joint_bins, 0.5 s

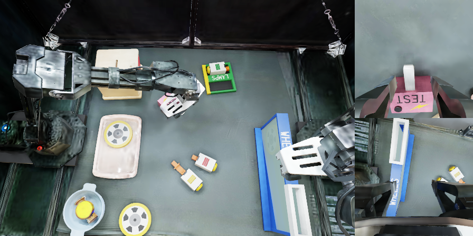R joints 18 -16 2 11 101 -78, -125 -218 311, -17 -3 -98, -17 99 0, 57. L joints 11 27 -5 9 74 -125, 108 36 65, 12 13 -98, -67 74 1, 43. Camera -201 28 784, 36 2 -93, 4 -100 -1

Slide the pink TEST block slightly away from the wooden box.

128 128 128 128 128 128 228 130 128 132 128 124 129 170
